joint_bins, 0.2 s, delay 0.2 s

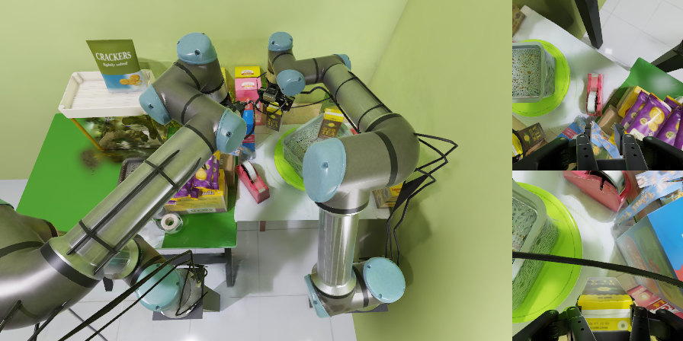R joints 100 -61 77 -105 -90 36, 642 -53 173, -1 0 -100, 44 90 0, 56. L joints 51 -101 99 -95 -94 -73, 414 113 343, 3 -12 -99, -54 83 -12, 34. Camera -83 43 1013, 48 -1 -88, -3 -100 -1

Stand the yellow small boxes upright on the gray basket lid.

128 127 124 133 128 128 110 128 128 128 128 128 128 101
